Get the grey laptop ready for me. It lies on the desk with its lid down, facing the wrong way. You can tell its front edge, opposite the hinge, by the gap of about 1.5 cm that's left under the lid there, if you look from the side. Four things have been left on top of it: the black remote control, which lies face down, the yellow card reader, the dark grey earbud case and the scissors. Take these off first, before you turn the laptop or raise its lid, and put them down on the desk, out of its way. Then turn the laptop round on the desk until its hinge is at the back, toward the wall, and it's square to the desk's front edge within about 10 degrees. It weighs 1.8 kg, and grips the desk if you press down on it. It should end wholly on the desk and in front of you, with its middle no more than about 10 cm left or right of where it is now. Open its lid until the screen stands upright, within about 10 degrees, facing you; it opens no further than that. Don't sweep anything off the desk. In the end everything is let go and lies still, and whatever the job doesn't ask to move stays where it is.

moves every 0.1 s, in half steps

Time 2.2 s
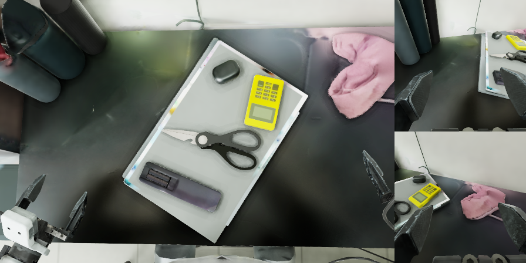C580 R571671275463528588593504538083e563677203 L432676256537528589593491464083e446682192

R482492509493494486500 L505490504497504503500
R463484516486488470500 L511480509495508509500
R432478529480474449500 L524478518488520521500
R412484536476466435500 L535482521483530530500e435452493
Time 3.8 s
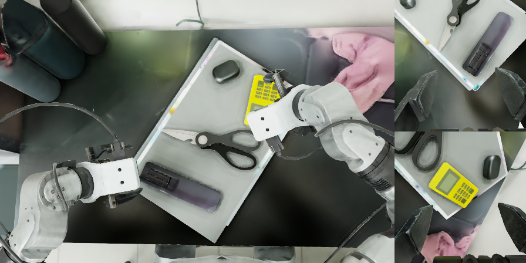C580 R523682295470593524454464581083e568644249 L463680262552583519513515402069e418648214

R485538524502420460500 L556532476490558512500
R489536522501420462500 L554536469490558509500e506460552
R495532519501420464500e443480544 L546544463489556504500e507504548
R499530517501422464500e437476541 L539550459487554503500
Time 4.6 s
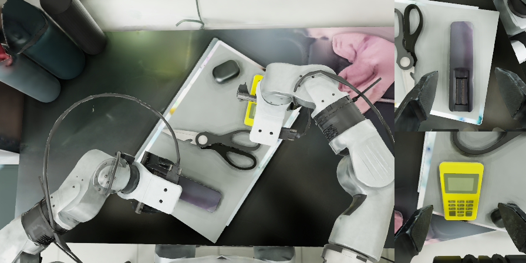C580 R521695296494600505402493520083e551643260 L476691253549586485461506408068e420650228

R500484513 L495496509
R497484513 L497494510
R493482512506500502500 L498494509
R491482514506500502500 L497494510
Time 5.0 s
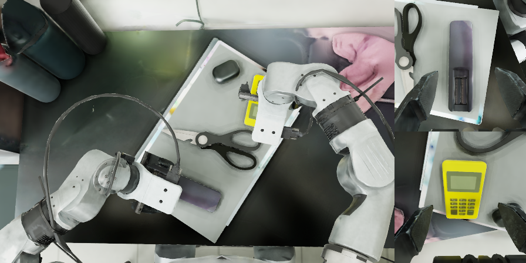C580 R521694297495600506402494519083e551642260 L476692253549586485461506408068e420650228

R494486511 L498494509
R495490506 L499496507
R496494502 L501498506
hold
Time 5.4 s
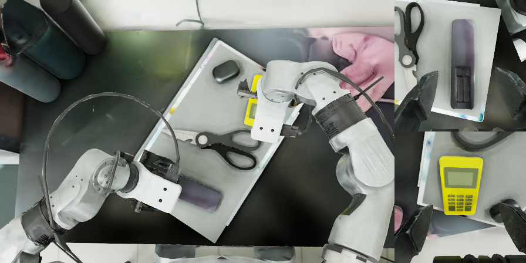C580 R521693298494600507402493520083e551642261 L475691254548586486461507408068e420650228

hold
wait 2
R504522501500504500500 L507522501
R510546503 L514546502
R510560503500504500500 L515558497
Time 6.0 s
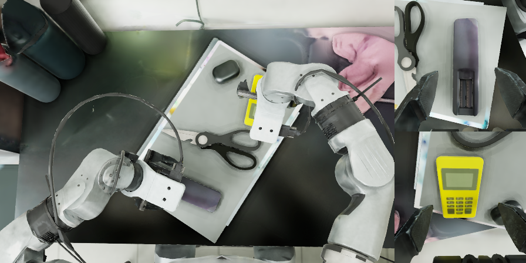C580 R520696298493599508403491521083e550643261 L477695254549586487461508408068e421653229

R509562502 L509560495
R506552502 L508550494
R506544502 L508542494
R508530499498502496492 L505526494498502499488
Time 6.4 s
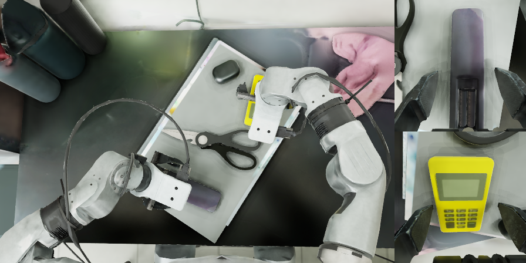C580 R520704299492599509403490522081e548647261 L479703254549587487462508408066e422657229

R508520496498500496492 L502514494498502499488
R507512495498500496469 L502506494498502499466
R505510494498500496472 L504504493498502499472
R504508495497500497485 L504502493498502499485
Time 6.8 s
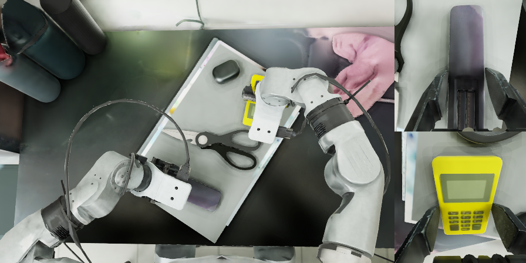C580 R521705299493599509403491522062e548647261 L479704254549586487462508408044e422658229

R504508495497500497487 L504502493498502499486
R505490494498500499487 L504474493497496500486
R506470492498500499487 L505446491494492501486
R526456478497498500490 L487438503489462501490
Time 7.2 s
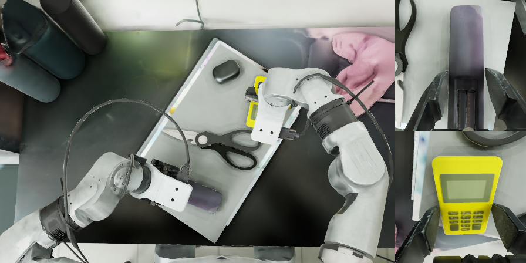C580 R523703298495600507403494523062e550646260 L479699253549586488466506406044e422656229

R540448468496498502490 L472450515483434502490
R558460455 L445468525480416502490
R562476445496496505490 L429476532480414502490
R569486443497496503490 L406484539486412501490e486484444
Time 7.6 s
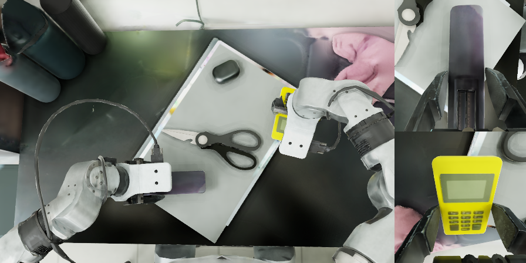C580 R537698289496600504403496525062e563643253 L469695256550587499513492401044e419651223

R567488444497496503490 L394486547492412501490e490494443
R569492443 L371490549500410503490
R570494444500496503490 L360488553507410504490
R575500448501496498490 L345494548513414506490
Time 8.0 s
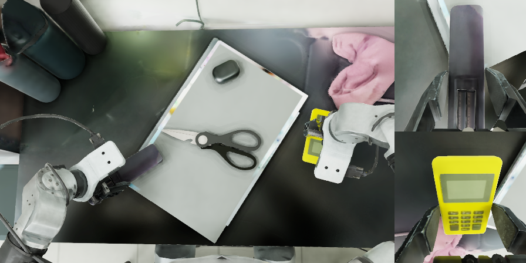C580 R551698278496600501403496525062e574640243 L449697261543588520562487423044e418652211

R576504449501498498490 L337498546519416508490
R577508452503500497490 L328508534523422514490
R574510455504500495490 L329512524527426515490
R554514469505500494490 L358516514526442516490
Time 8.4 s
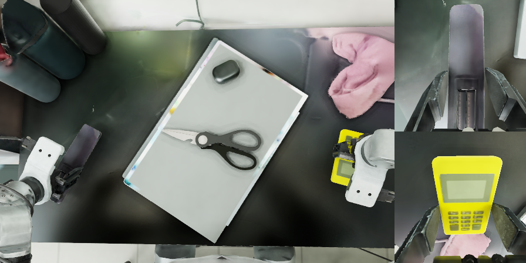C580 R563700270498600501404498526062e579637234 L425700266526587543589496455044e420657204

R539516481505502494490 L389516509526454516490
R521510494504502495490 L435506506515476513490
R514502502 L466496503508490509490
R507496504 L486490504503498505490
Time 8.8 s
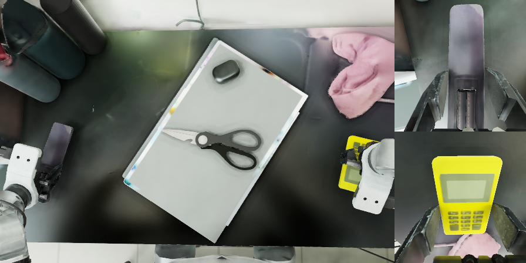C580 R568703267501600502404500526062e579636231 L412703266511583555596504473044e423661201

R506496502 L491490505
R503496503 L492490504
R505496504 L492492504
R504496501 L495492503
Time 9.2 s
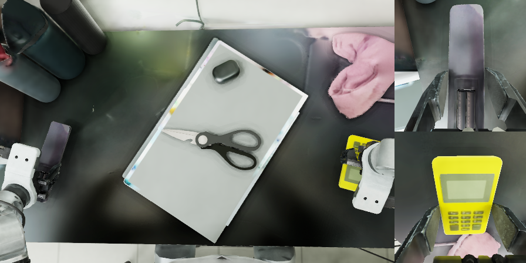C580 R568703267501600502404500526062e579636231 L411703267510583555596505474044e422661201

L496496502
hold
hold
hold
R500522500 L500522500
